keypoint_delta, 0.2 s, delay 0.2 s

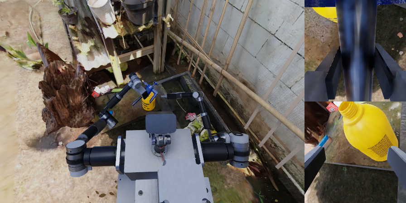R 109 1161 783, -75 56 35, 65 57 50, 55. L -80 1077 722, 15 98 13, 66 0 -75, 23. Camera 1450, 0 85 53, 100 0 0

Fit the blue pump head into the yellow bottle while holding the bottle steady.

R487487437492389527442425505 L500500500485500517515500482
